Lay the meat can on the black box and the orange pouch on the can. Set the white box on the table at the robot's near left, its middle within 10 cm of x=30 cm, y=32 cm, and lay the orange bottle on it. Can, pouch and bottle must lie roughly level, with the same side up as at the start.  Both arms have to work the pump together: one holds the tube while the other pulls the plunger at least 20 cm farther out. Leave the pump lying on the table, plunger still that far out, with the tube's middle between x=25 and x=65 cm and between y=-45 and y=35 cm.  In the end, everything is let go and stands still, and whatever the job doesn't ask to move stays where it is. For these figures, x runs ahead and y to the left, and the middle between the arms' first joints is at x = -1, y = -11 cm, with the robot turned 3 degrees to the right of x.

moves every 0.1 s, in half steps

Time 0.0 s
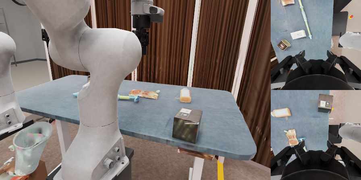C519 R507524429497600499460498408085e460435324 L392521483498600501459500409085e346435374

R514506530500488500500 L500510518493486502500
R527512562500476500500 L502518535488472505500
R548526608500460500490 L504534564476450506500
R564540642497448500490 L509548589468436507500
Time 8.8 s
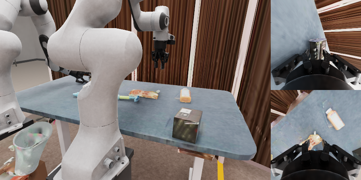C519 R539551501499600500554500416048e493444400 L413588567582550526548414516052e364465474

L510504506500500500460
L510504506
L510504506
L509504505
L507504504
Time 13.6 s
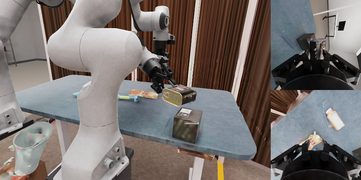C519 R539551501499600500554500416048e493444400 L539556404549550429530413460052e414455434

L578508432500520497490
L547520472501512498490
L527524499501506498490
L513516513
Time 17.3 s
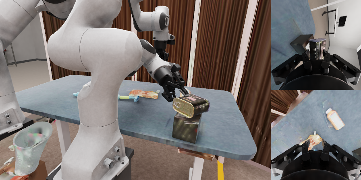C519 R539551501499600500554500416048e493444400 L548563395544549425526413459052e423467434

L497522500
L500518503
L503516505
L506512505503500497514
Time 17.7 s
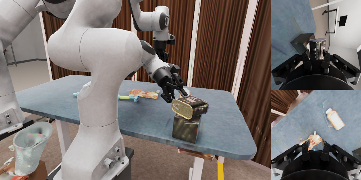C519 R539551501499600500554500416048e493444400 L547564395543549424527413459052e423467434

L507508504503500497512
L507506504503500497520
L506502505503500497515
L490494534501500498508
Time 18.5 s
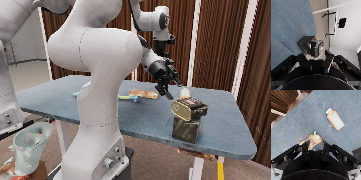C519 R539551501499600500554500416048e493444400 L544558406545550426528413459072e418462437

L355502626529478519500
L348504623532476521500
L349506618533474523500
R502538504 L351508618532472524500
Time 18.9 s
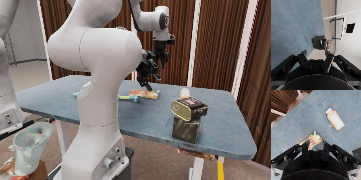C519 R539552501499600500554500416048e493445401 L522557428548564440542423452072e403446434

R504574508 L353510619531472526500
R506626515 L356512619529472527505
R507666519500498500500 L357514620529472527505
R506662515 L362514621528472526506
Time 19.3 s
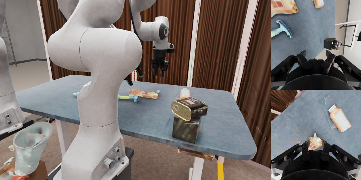C519 R540568502500600499555499416048e495450406 L500558447545578456559437449077e392438428

R505640512 L363514620527472527500
R504580511 L366516620525472526500
R505528512 L367514618524474528500
R504494511 L370516618522474526500
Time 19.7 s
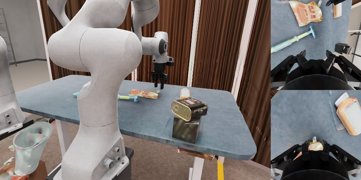C519 R540584503499600498555499416048e498458413 L479560466538588472574453453078e384434424

R502480510 L371516619521474528500
R499482504 L374518619521474528500
R497486500 L376520620521474528500
R496488499 L377524619518474528500
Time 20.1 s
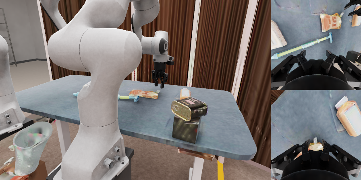C519 R541583504500600499555499416048e499458413 L458562484525595484587470460078e379432424

R495488496 L380526618518474528500
R495488496 L381528620515474528505
R495488496 L383532621515474528505
R495488496 L387540619512476529506
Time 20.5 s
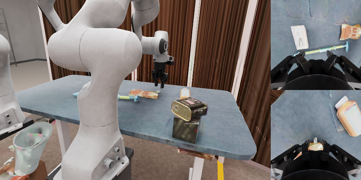C519 R541583504500600499555499416048e499458413 L440563500513599494595486471083e376432426

R495488496 L394548620508476530500
R497488497 L430568593505484522500
R497490497 L465584573501492514500
R497492495 L497576547501498508500
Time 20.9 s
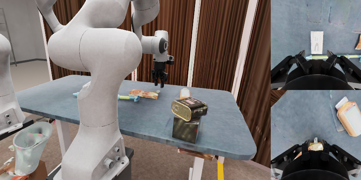C519 R541582504500600499555500417048e498458413 L423569512501600497598499482085e376434432

R497494495 L514560536
R497496495 L520540530
R497496495 L521524528
R498496493 L519518527
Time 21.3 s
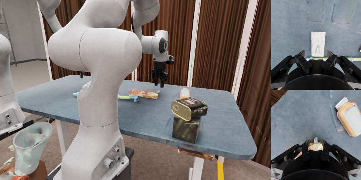C519 R541582504500600499555500417048e498458413 L423573513499600497599500483085e379436435

R498496493 L519518527
R498496493 L519518524
R495496493 L518520523
R495496493 L518520523
R495496493 L518520523
R495496493 L518520523
R496496492 L518520523
R496498492 L518520523
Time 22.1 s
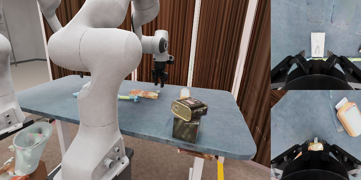C519 R541582504499600500555500417048e498458413 L423573514500600497598500483085e379436436

R496498492 L517520520
R496500492 L513518516
R498500493 L507514511
R498500493 L500506506
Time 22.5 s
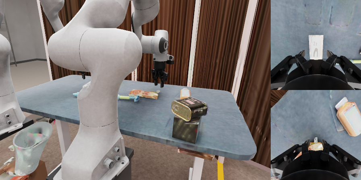C519 R540582504499600500555500417048e498457413 L425576516499600498598501481085e381438438

R497500495 L497498503
R498498496 L494494500
R498498496 L496492499
R498500496 L496492499
R498500496 L496494499
R498500496 L496494499
R498500496 L494494498
R498500496 L494494498
R497518495 L494510498
R495536496 L495526496
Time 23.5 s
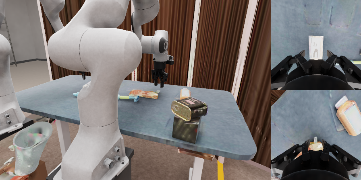C519 R540583503499600499555500417048e498457413 L426577516499600498598501481085e382439440

R496550499 L495544496501500498500
R497562503 L497556495
R502562507 L495554493
R505560512 L496548492
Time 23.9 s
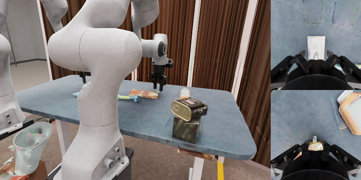C519 R539588502499600499555500417048e499458414 L425584517499600499598501481085e385441443

R507546514 L498534493
R508532515 L500524494
R507520516 L501512496
R509514518 L501502496
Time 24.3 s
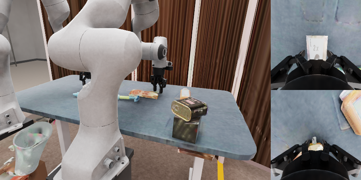C519 R539591501499600499555499417048e499460415 L425589516498600499598502481085e387444446

R509514518 L503496497
R509514518 L503494497
R509514518 L503492497
R509514518 L503494497
R507514516 L503494497
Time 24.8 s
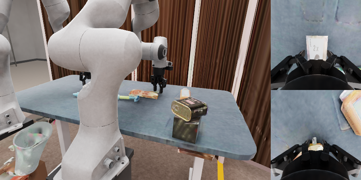C519 R539591502499600499555500417048e499460415 L425590516498600499598502481085e387444446

R506514515 L503494497
R505512512 L503494497
R502508510 L503494497
R502504507 L501494496
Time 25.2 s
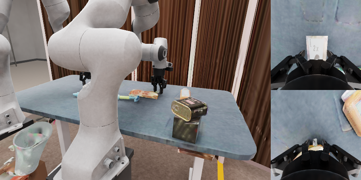C519 R539593503499600499555500417048e500462416 L425590516498600499598502481085e387444446

R502502507 L502494494
R502502507 L501494496
R503502505 L501494496
R503502505 L501494496
R502502504 L501494496
R502502504 L501494496
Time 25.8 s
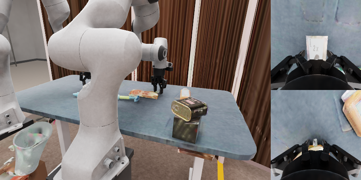C519 R539593503499600499555500417048e500462416 L425589516499600499598501482085e387444446

R500502506 L501494496
R500502506 L501494496
R500502506 L498494496
R502502504 L498494496
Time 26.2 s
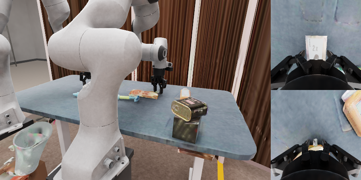C519 R539593503499600499555500417048e500462416 L425590516499600499598500481085e387444446

R502502504 L497494497
R502502504 L497494497
R502502504 L497494497
R502502504 L497494497
R502502504 L497494497
R502502501500500500460 L497494497500500500460
R500502500500500500460 L497494497500500500460
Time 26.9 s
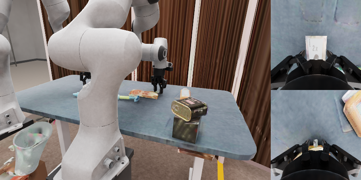C519 R539593503499600500555500417040e500462416 L425589516500600499598500481075e387444446

R500502500500500500460 L495496496500500500460
R500500500500500500467 L495498496500500500460
R500500500500500500481 L495500493500500500460
R501500498500500500487 L495500493500500500460
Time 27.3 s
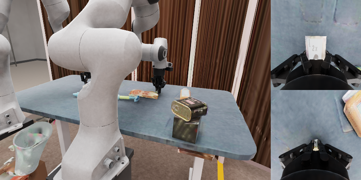C519 R539593504499600500555500417011e500462416 L426589517500600499598500481060e387444446

R501500498500500500488 L495500493500500500460
R501500498500500500489 L495500493
R500500500500500500489 L495500493
L495500496
L495498496
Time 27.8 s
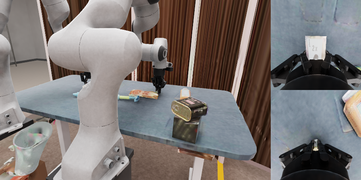C519 R540593503499600500555500417011e500462416 L425589516500600499598500481060e386443445

L497498497
L497498497
L497500497
L497500497
L497500497
L497498497
L497498497
L497500497
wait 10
R501466496 L494466500
R502430494 L490432499
R508380472500490500490 L455394491
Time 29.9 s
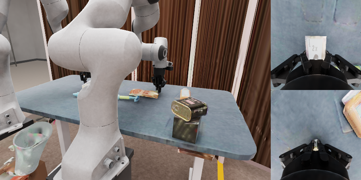C519 R540591505500600501556501417010e500461415 L425585516500600499598500481060e384441443

R510336448497480500490 L419366484
R515310416497470500490 L376370474
R516302391497466500490 L345388467
R518326354496462499490 L323428459
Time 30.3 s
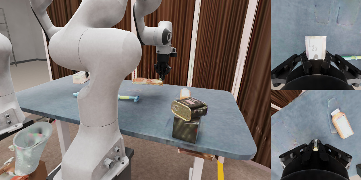C519 R545567500499600502566502425010e498450404 L409568514502600499598498482060e372433430

R520354326494460498490 L316460455
R525402302494460498490 L316484455
R527438288494462498490 L320492459
R530466280494462498490 L325506466
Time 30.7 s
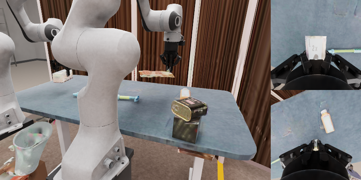C519 R552551478498600502580503440010e494437387 L380566507501600498598498482060e361429420

R530478280495464496490 L330516470
R532480284498464496490 L344544474
R531480289498464496490 L357570477
R529478292498464496490 L394580487
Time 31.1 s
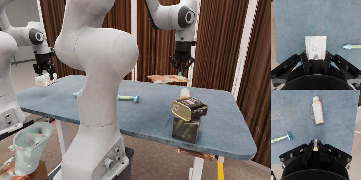C519 R560550449497600500589503455010e490431373 L357572501503600500598497482060e356429418

R526476295498464496490 L422588497499502507490
R525476299500466494490 L455582510498500506490
R522478302500466494490 L476574519496500507490
R513494336498470496490 L486562522496502507490
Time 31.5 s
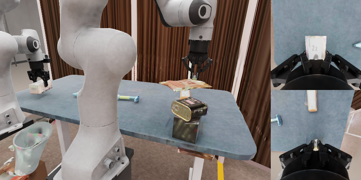C519 R569547422498600500596502471010e485429361 L350582498502600500598498482060e358430426

R501510371498476496490 L492550525498502506490
R487528422498484496490 L496534530
R479540456497490497490 L494522532
R475540477497492497490 L493514533
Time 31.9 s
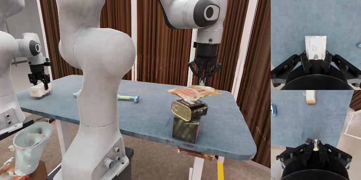C519 R571550411499600501597502477010e484428357 L350586498502600499598498481060e360432431

R479538482497494497490 L491510532
R483528486496496499490 L493510530
R486520486 L492512528
R487514487 L492512528
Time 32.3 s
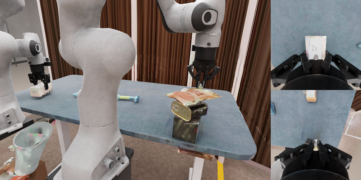C519 R570553411499600501597501477010e484428357 L350586498502600499598498481060e360432431

R487510487 L492512528
R487510487 L492512528
R487510487 L492512528
R487510487 L494512526
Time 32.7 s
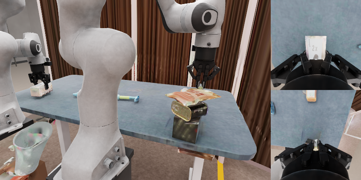C519 R570553411499600501597501477010e484428357 L350586500501600500598499481060e360432432

R487510487 L496512517
R487510487 L498510509
R489508488 L500506503
R491506492
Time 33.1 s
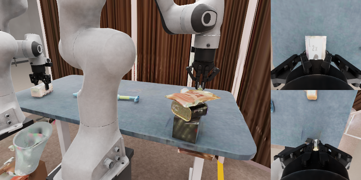C519 R569554410499600500598501479010e484428357 L349587501500600499598500481060e361433435

R494500495
R497498497
R497496497
R497496497
R497496497
R497496497
R497496497
R497496497
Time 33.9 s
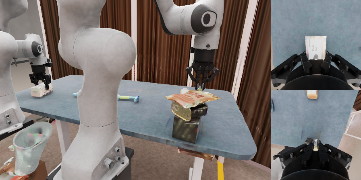C519 R569555409499600499598501479010e484428357 L349587502500600499598500481060e361433435

R496496499
R496496499
R497496500
R497496500
R497496500
R497496500
R497506500 L498508499
R497516500 L498518499
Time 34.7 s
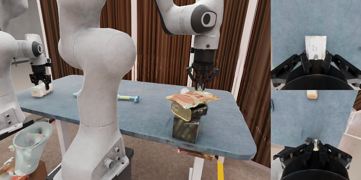C519 R569555409499600499598501479010e484428357 L350587502500600499598499481060e362433435

R497514500 L498518499
R497512500 L498516499
R497510500500500500536 L498512499499502502525
R497510500500500500536 L497508500500502500525
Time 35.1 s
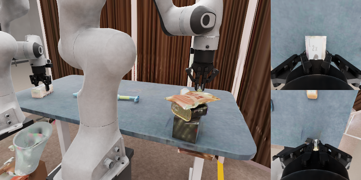C519 R569556409500600500598500479015e484428357 L350589501500600499598500482064e362434437

R497510500500500500536 L497506503500502500525
R498510499500500500526 L497504503500502500518
R498508499500502500515 L497504500500502500505
R498508499 L497506500
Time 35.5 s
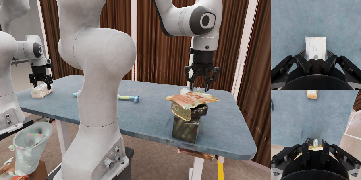C519 R568556409500600500598500479046e484428357 L350589502500600499598500482085e362434437

R498508499 L498506499
R498506499 L498506499
R498506499 L497506497
R498506499 L496506499
R498506499 L496506499
R498506499 L496506499
R500506500 L496506499
R500472503 L496470499
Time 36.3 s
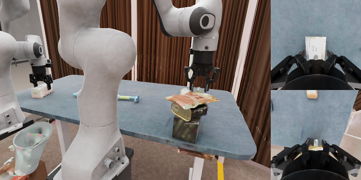C519 R568556409500600500598500479046e484428357 L350589502500600499598499482085e362434436

R502440504 L493436499
R508438553499500502506 L461392503
R512444601499502502506 L435354506
R516476646499502502512 L404334508
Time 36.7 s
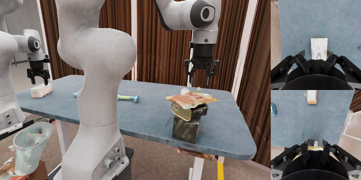C519 R569549416502600501598498478052e484429357 L344578505499600498598501480085e358431428

R518512672497504503507 L383332506
R523548681496504507513 L367344503
R530574685497506510507 L358358501
R538588686497506510513 L357372503
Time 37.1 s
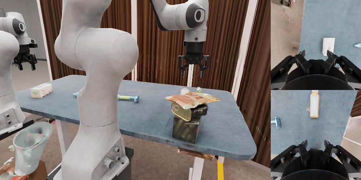C519 R570551439503600500597497477065e490431370 L325556509502600500598498482085e351429413

R540592685498506509507 L356382504
R540594685501506508513 L374404501496504505500
R536592684502508507507 L393422497495502506500
R534596677502508507513 L432454490495502506500
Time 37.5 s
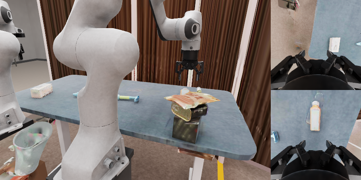C519 R574563463503600498597497475078e501441389 L307541512502600502598499482085e349429410

R531600672504508508506 L460478485493502505500
R524600633504506508506 L477494481493502505500
R518598594504504508500 L481500479493500505500
R513572556504504508500 L481502479493500505500
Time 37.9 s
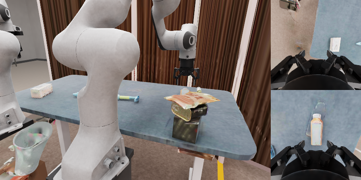C519 R577576480503600498596496474084e508453403 L306539512502600502598499481085e349429410

R509542536504504508500 L481502479493500505500
R504516527505504509500 L481502479493500505500
R501502524506504508500 L481502479493500505500
R499500520506504508500 L481502479493500505500
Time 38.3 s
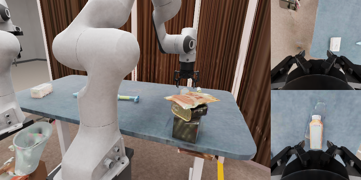C519 R578579481503600498596496473084e509456405 L305540512501600501598499481085e348429410

R499504517505502509500 L483500483495500503500
R497504516505502509500 L487500487
R497504516505502509500 L492498494
R497504516505502509500 L495498496
